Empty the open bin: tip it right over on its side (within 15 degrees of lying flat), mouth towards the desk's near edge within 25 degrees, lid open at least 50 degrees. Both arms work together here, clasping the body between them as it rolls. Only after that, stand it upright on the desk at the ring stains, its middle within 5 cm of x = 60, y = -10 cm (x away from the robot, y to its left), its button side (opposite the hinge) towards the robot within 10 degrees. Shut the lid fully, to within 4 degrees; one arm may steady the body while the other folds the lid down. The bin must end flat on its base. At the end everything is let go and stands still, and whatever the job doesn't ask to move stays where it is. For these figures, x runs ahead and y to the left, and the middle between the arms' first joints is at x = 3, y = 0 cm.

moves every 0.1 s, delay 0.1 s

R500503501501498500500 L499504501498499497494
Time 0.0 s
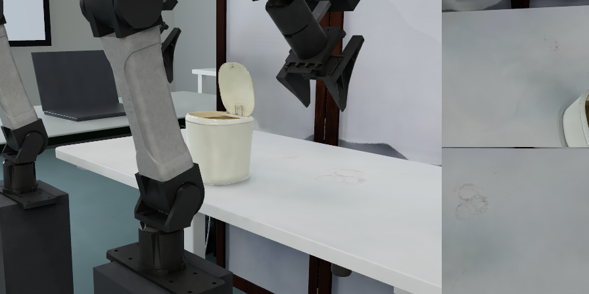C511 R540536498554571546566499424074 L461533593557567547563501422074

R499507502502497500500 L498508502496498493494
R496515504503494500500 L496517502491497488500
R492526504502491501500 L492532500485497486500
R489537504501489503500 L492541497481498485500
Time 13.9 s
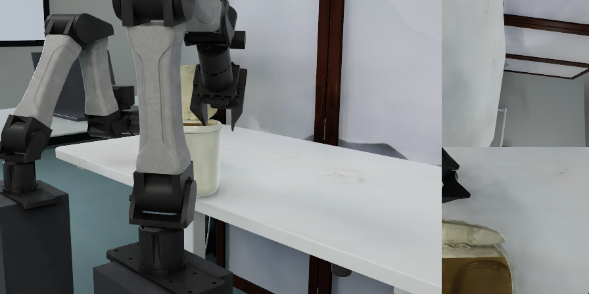C511 R495553540508568573599503486050 L476560593597501478504401513068

R499520494496499502500
R499517493497499502500
R499515493497499501500
R499515493497499501500
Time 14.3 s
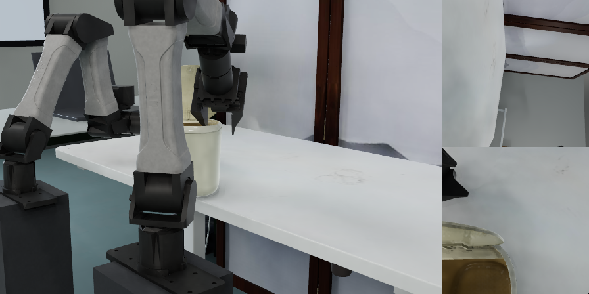C511 R495554541508569572599503486050 L476560593597501478504401513068

R499515493497499501500
R499512494
R500507496
R500503498
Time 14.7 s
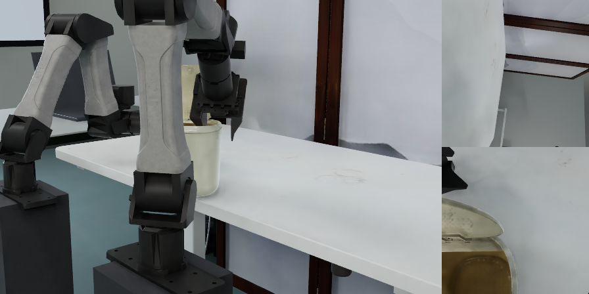C511 R495558539507571570599503487050 L476560593597501478504401513068

R501501499
hold
hold
hold
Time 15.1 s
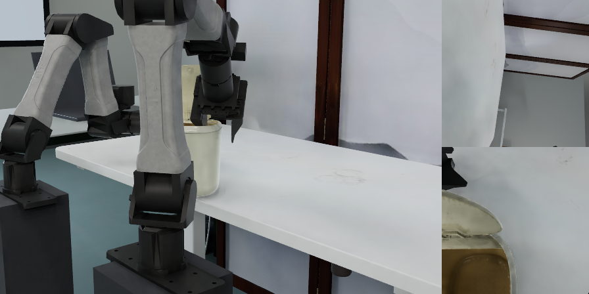C511 R495558539507571570599503487050 L476560593597501478504401513068

hold
R500499500500500500460
R500499500500500500460
R500499500500500500465
R500500500500500500486
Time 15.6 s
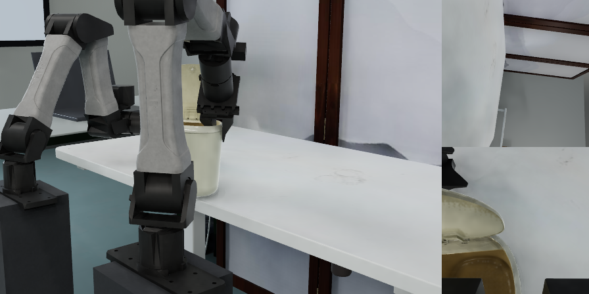C511 R495558539506571571599503488009 L476560593597501478504401513068

R500500500500501501491
R500500500500501500491
R500500500500501500491
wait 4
R500495500
R501490500
R508480503500503500491
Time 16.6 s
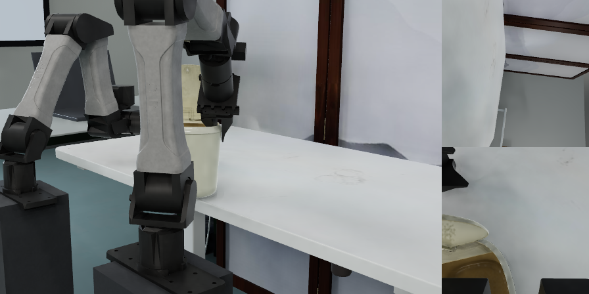C511 R495558539506571570599503488009 L476560593597501478504401513068

R515469506501505500491
R528469513504512499491
R538470519506518498491
R541477518505522498491
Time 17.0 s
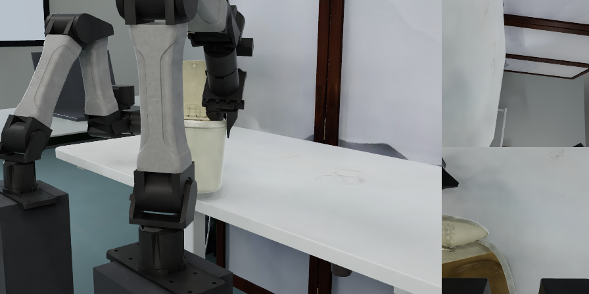C511 R500555539512573567598503478009 L476560593597501478504401513068

R541482516504524499491
R539483515504525499491
R539482515505525498491
R539481516505525498491
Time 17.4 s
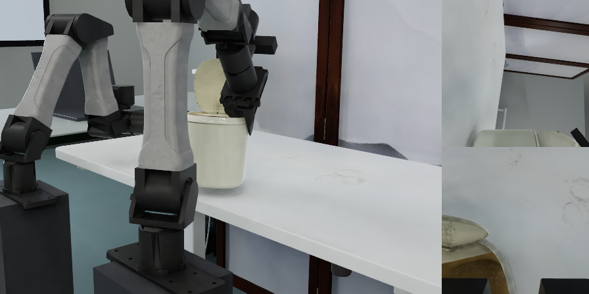C511 R511555542528574561590502456009 L476560593597501478504401513068

R539481516505526498491
R539481516506526497491
R539481517506527497491
R541481518505526497491
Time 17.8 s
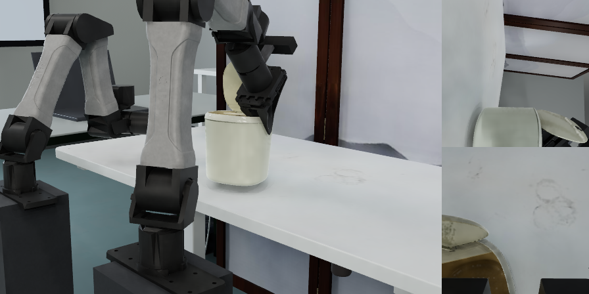C511 R521555545543574551576500435009 L476560593597501478504401513068

R541482519506525497491
R533482516506519497491
R526487513506514497491
R521490512506510497491
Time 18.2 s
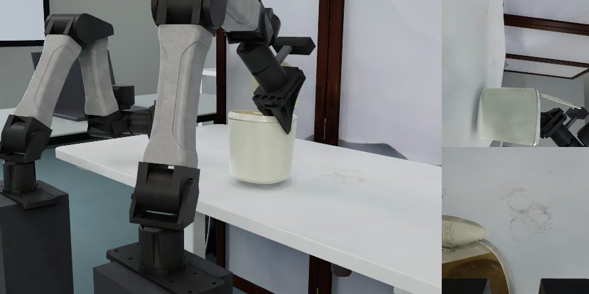C511 R531556548554574541561499421009 L476560593597501478504401513068

R518492513506507497491
R516492513506505497491
R513492512505503497491
R511494510504502498491
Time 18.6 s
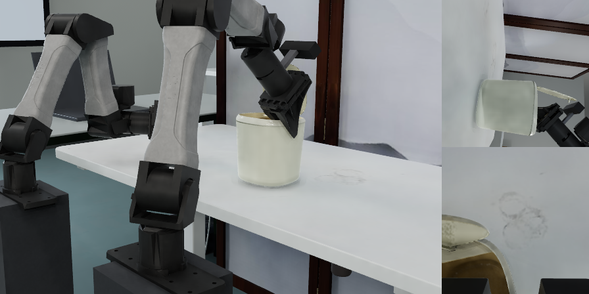C511 R533558549557573539557500418009 L476560593597501478504401513068

R510496509504501498491
R510498509503501498491
R508502507
R506502505
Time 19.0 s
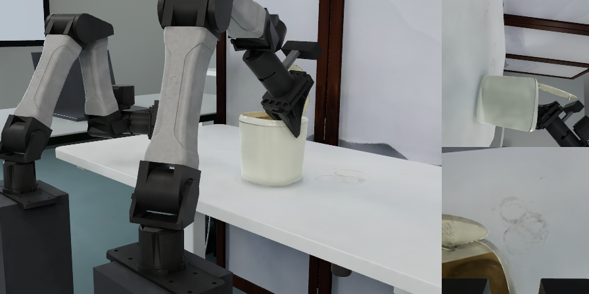C511 R535558551558571540556501417009 L476560593597501478504401513068

R506502504
R505502502
R505502502
R505502502
R505502502
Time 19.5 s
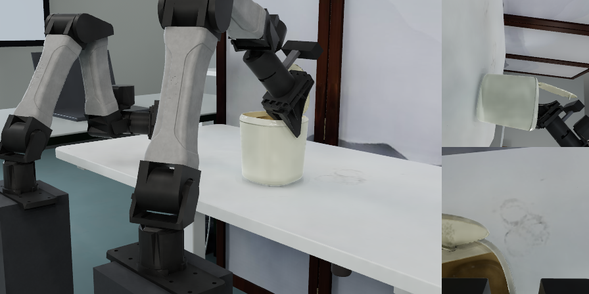C511 R535558551558570541556501417009 L476560593597501478504401513068

R504502502
R503502501
R503502501
R503502501
R502502501
R502502501
R502502501
R502502501500500500540
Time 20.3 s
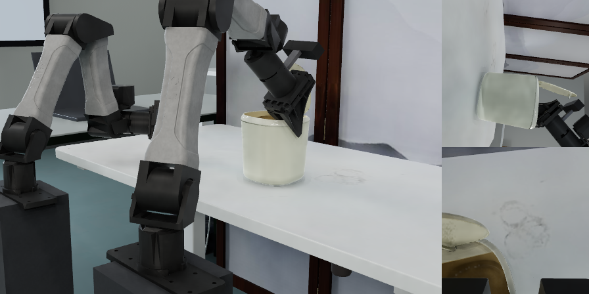C511 R536558552558570541556502417009 L476560593597501478504401513068

R501502500499500500540
R500502499499500501540
R499495500500500500537
R499491501502499499518
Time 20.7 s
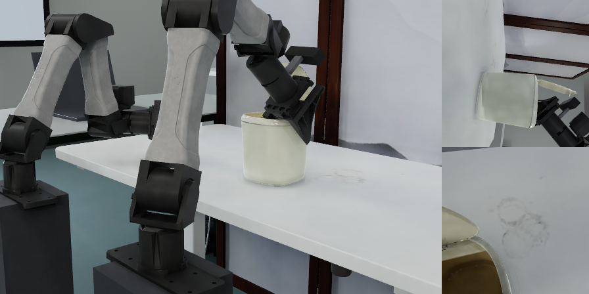C511 R537561552558571539555501417066 L476560593597501478504401513068

R499491501502499499508
R498492501
R498492501
R498492501
R498492501
R495486499
R493480497
R489469491 L501501501
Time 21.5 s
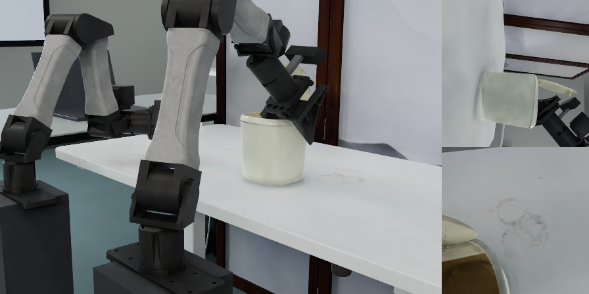C511 R536560551558572539555500417074 L476560593597501478504401513068

R487460489 L502501501
R488452488506496498500 L504503502500499500500
R490449488509491497500 L505505503
R495457484510485497500 L508507504500498500500
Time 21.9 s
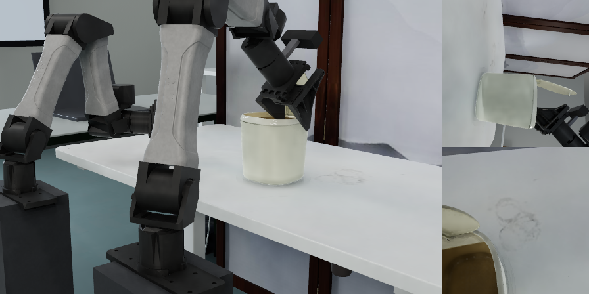C511 R533547546558569543557502418074 L476560593597500478503401511068

R496473480509479498500 L511509504500497500500
R504494476506477499500 L515509503499496500500
R506506476504475499500 L519509502499496500500
R507513479505473499500 L522509503499496501500
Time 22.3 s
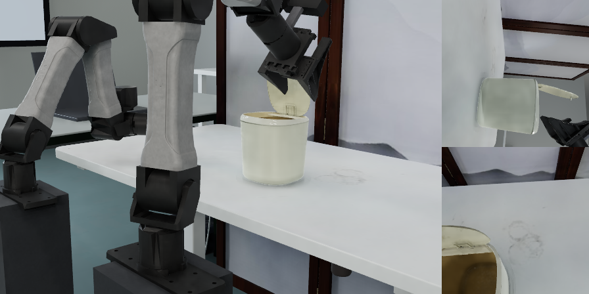C511 R537536540553559561570510430074 L480562594598500480502400510068

R508515482506471499500 L524509503499496501500
R509518485507470499500 L527509502499495501500
R509522487507469499500 L529510501499495501500
R508526490507469499500 L530511501499495501500
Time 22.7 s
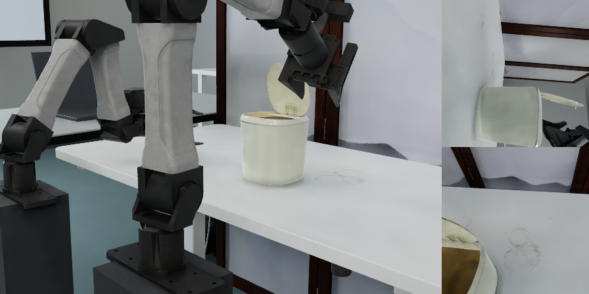C511 R546538533539550577584513448074 L487563594598500482501400509068

R508531494508469500500 L531510501499495501500
R507540499507468501500 L531510501499494501500
R505550501506469502500 L530510501499494501500
R501549505507469502500 L529509501499494501500
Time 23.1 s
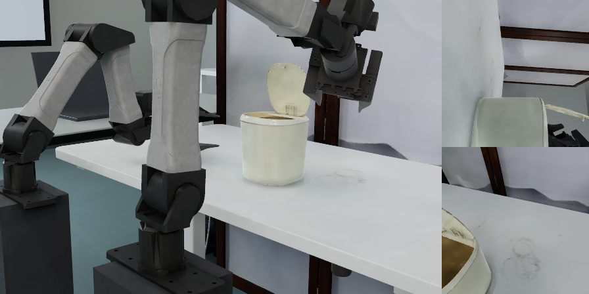C511 R555543531520539590595513473074 L497563593599499484500400508068

R499545507509470501500 L527509501499495502500
R496539512510470501500 L524509501499495502500
R496531515511472500500 L522509501499495501500
R496516513509479499500 L515509501499496502500
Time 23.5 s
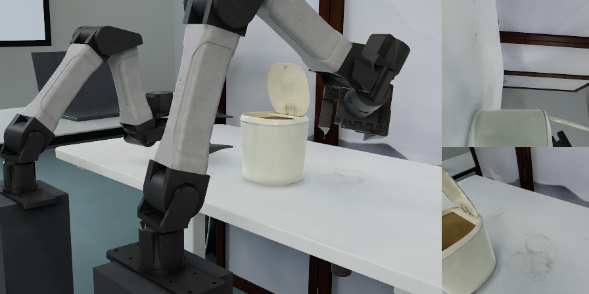C511 R556557534495531595599516500074 L504564593599498487499400508068

R495508514509482498500 L511510501499497502500
R496506515509483497500 L509508501499497502500
R497509516508485498500 L509508500
R495513512505487500500 L508509499
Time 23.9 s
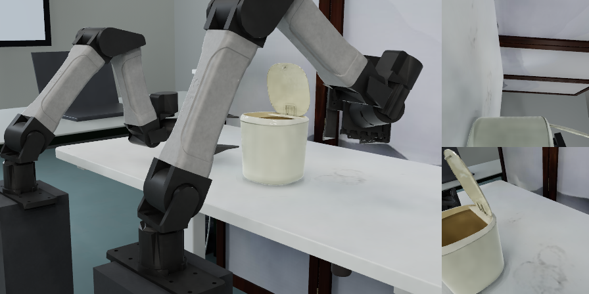C511 R556558538481522596598511517074 L507564594599499490499400508068

R495511511503491501500 L506509499
R496508511502493501500 L505510499
R495508512502495501500 L504510499
R494510513501495501500 L504510498
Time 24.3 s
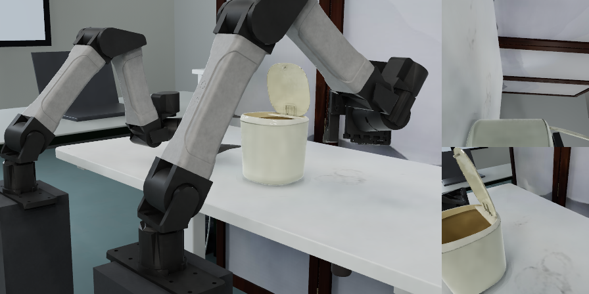C511 R556558540476519595597509523074 L507564594600498490499400508068

R494512512500495503500 L504510498
R495512510500496504500 L504510498
R496511507500497504500 L503508498
R496510505499498504500 L502504499
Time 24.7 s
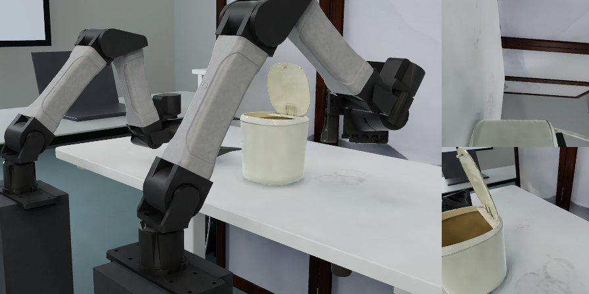C511 R555558543474518595596507525074 L508566593600500490501400509068

R496511504499498504500
R496511505499498504500
R496511504499498504500
R496509504499498503500
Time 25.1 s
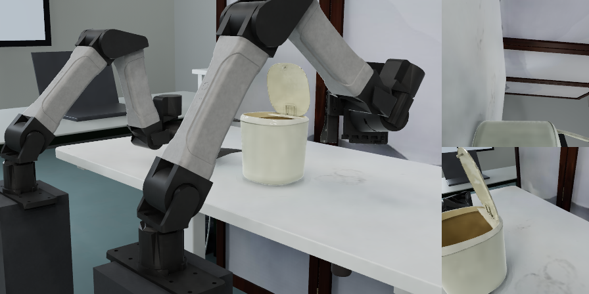C511 R555560543473518594596510526074 L509566593600500491501400509068

R498504502
hold
hold
hold
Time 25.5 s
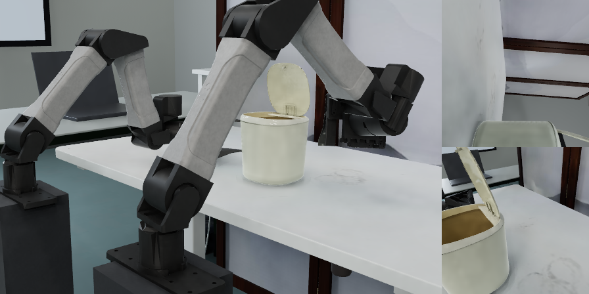C511 R554561544471518594596510527074 L509566593600500491501400509068

hold
hold
hold
R501506506497503498500 L503500494500502500500
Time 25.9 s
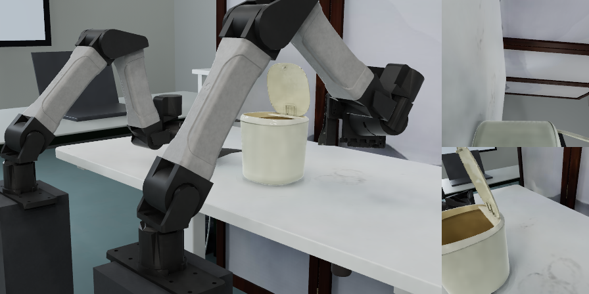C511 R554561544471518594596511527074 L509566593600500491501400509068

R502511512494506496500 L506500487500503500500
R500517522490510493500 L511501475500506500500
R500522529488512490500 L513501467500508500500
R498520527489511490500 L512501469500507500500
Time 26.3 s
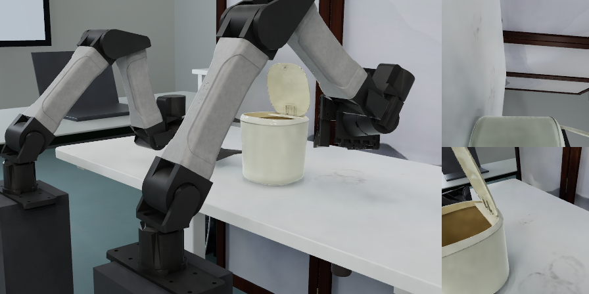C511 R551564550475526593597509523074 L512566586599500485502400509068

R498517521491509490500 L510501473500506500500
R500512514493507492500 L506501482500504500500
R500509509495505494500 L504501487500503500500
R494504508497501497500 L503501487500504500500
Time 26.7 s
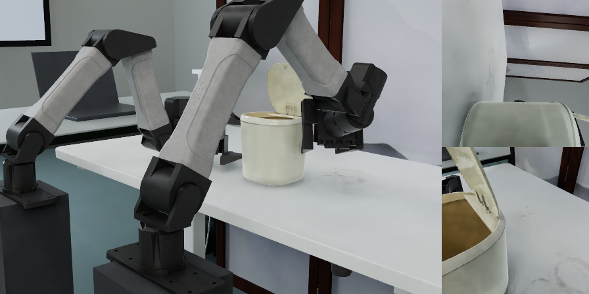C511 R548568556481534592598505519074 L515566579598500479502400509068

R486501509499498499500 L503500483500505500500
R479500511500495501500 L503500478500507500500
R472499512501493502500 L503500474500508500500
R473493512501493502500 L503495474500508500500
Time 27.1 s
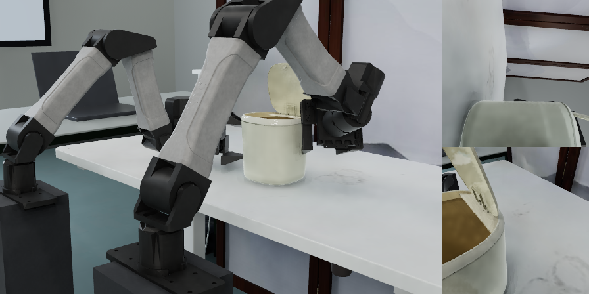C511 R548568556482535592598504518073 L515566579598500479502400509068

R474486512500493502500 L501491474499508501500
R474479512501493502500 L501484473499508501500
R474471512502492501500 L500477473499508501500
R474471513504492501500 L500478473501508499500
R474471514505491500500 L499479473502508498500
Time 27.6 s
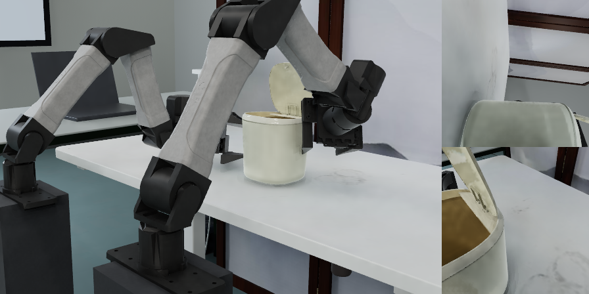C511 R548568556482539591598508516073 L515566579598504479506401511068

R473473513506491500500 L499481473502509497500
R473473513506491499500 L499481473502509497500
R473474513506491500500 L499481472502509497500
R473474513506491500500 L499481473502509497500
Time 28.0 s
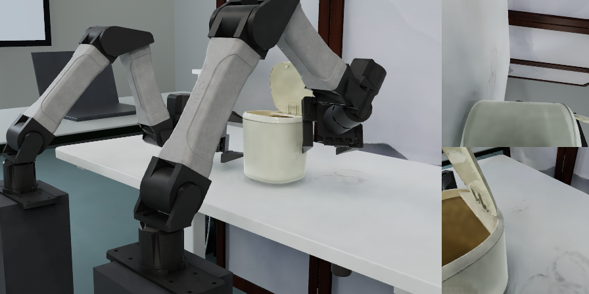C511 R548568556482539590598508516073 L515565579598504479507401512068

R473473513506491500500 L499481473502509497500
R473473513506491499500 L499481473502509497500
R472474513508491498500 L498480472504509494500
R471476513510490497500 L497478472506509491500
R467472506507491499500 L494472468504510493500
R459475496502493505500 L490470463501512498500
R456476486502496506500 L485469456501514498500
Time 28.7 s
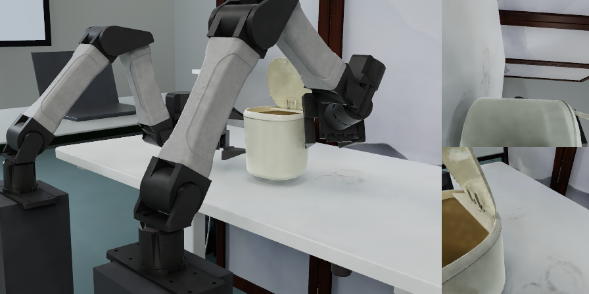C511 R549565556484536592599503516073 L515563578598502479504400509068

R457474483504498504500 L483468452502516495500
R460478482504499504500 L483471451503516494500
R464484487503498505500 L486476455502515495500
R470490495502494507500 L493483461500516497500
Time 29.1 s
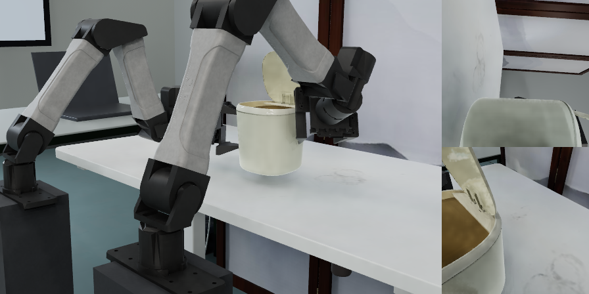C511 R545561550490535593599502510073 L511559573597500474502400507068

R474493501502491507500 L499487466499517498500
R475494504503489507500 L502489469499517498500
R475494506503488506500 L506490473499516499500
R475495509503487506500 L507493477498514499500
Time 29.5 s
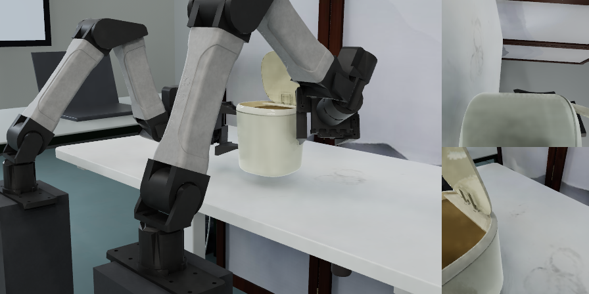C511 R546561548491536593600504509072 L512558570594500466502400507068

R475496511503485506500 L508494477498514499500
R474496512504483506500 L508494477498515499500
R473494512505483506500 L508492477498514499500
R471492511505485505500 L505491477499512499500
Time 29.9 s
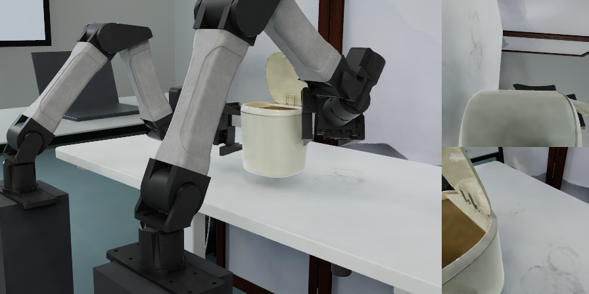C511 R548562548487536592599505512072 L514559570592499460502400508068

R468492510505486505500 L503491477498510499500
R467493510504487505500 L502492478498508500500
R468493510504487506500 L503492479498507500500
R468494510504487506500 L503492479499507499500
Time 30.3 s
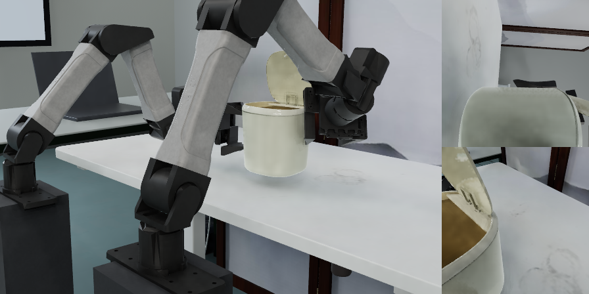C511 R549561548486536592599505513072 L514559569591499458503400508068

R468493511504487506500 L503492479499507499500
R468493510504488506500 L503492479499507499500
R468493510504488506500 L503492480499507499500
R467494510504488506500 L503492480499506499500
R467489511504488504500 L504491480499506499500
R467485512505488503500 L505491481499506499500
R469484512505488503500 L506488481502506495500
R470483512505488503500 L507485481506507492500
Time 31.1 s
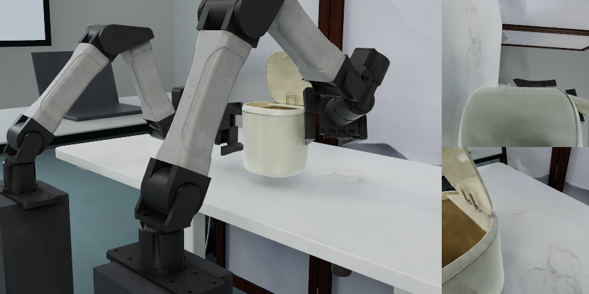C511 R549561548486536592599505513072 L514559569590499457502400508068

R472479512505488504500 L509483481511508487500
R473478511505488504500 L511481480515509484500
R474479511505488505500 L512482479518509482500
R475481510504488505500 L512483478519510482500
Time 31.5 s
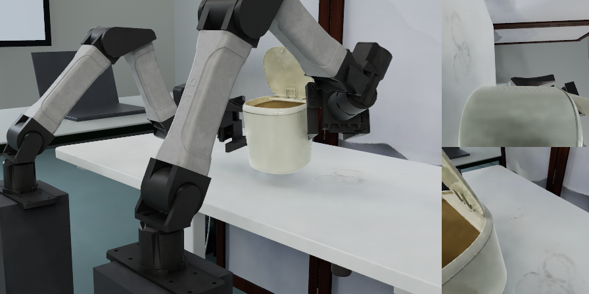C511 R551558549486535593599503513072 L516556570589493454490401496068

R474483510504488505500 L511485478520510482500
R474485511504488505500 L511487477520510483500
R474488512504488506500 L511490477520509483500
R475490512504488506500 L511492477521509483500
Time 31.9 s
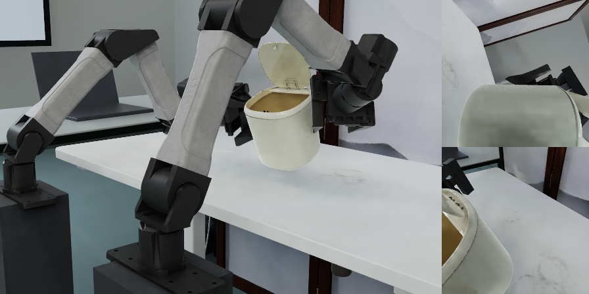C511 R553554549487535593599502513072 L519553570585489449474406478068

R475492512504488506500 L511494476521509483500
R474493511504488506500 L511495476522508482500
R474494512504488506500 L511496477522508482500
R474494512504488506500 L511497477522508482500
